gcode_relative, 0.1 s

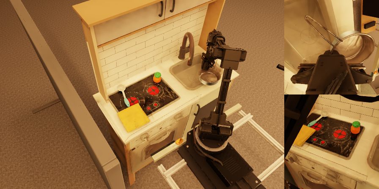R 288 -232 123, -19 24 -95, -94 23 24, 6. Camera -172 385 853, 52 -31 -79, -52 -86 0

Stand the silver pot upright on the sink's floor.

G91 G1 X9.6 Y-5.8 Z-0.9 A-0.2 B0.1 C-4.3 S0.0
